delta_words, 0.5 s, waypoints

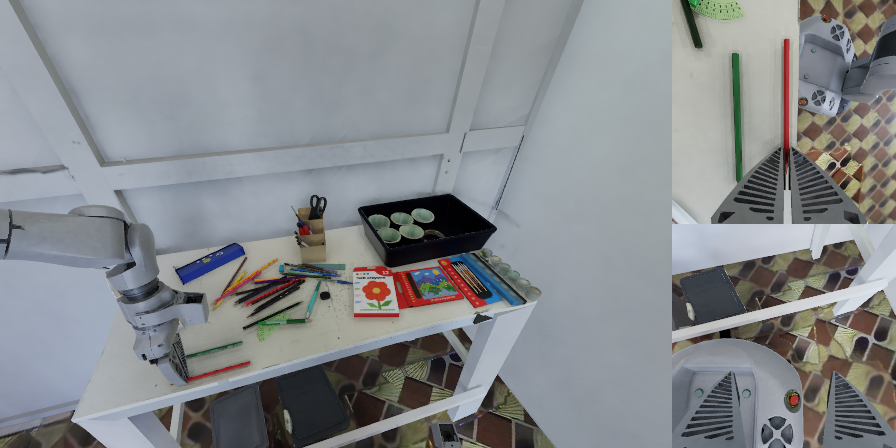R 235 926 189, -2 96 26, 100 2 2, 119. L -345 627 285, 6 98 -21, 27 -21 -94, 5. Base. Camera 647, 0 59 81, 100 1 0

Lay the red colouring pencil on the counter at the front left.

R right 0 L down 1 away 5 ccw 1 open 10 B500500501
